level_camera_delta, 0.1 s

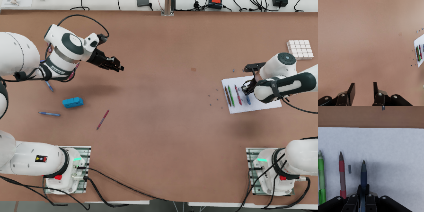R 510 1006 417, -1 100 0, 99 1 14, 10. L -202 879 498, 66 75 -3, 74 -65 -18, 36. Camera 1038, 0 95 32, 100 0 0

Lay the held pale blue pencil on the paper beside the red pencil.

R495510509500500499490 L490494493501498501501
